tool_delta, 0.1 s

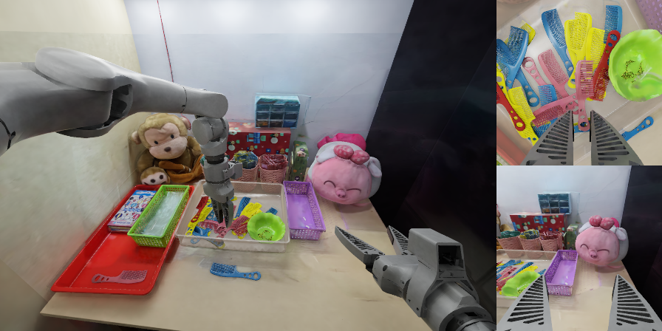R 284 403 328, 0 35 94, 100 0 0, 119. L -83 541 485, 5 99 -9, 76 -10 -64, 30. Base. Camera 608, 0 54 84, 100 0 0

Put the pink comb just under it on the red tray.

R500500500 L503499501501501499501 B500500500
